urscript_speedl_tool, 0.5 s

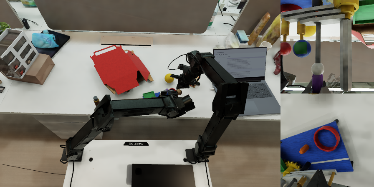R 222 765 516, -33 94 3, 94 33 -10, 0. L 149 717 461, 0 48 88, -100 0 0, 12. Camera 869, 1 85 53, 100 -2 0

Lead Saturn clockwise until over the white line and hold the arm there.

speedl(in_tool([0.000, 0.000, 0.000, 0.00, 0.00, 0.00]), a=5) # right
rq_move(255) # right
speedl(in_tool([0.021, 0.000, 0.013, 0.00, 0.00, 0.00]), a=5) # left
rq_move(255) # left
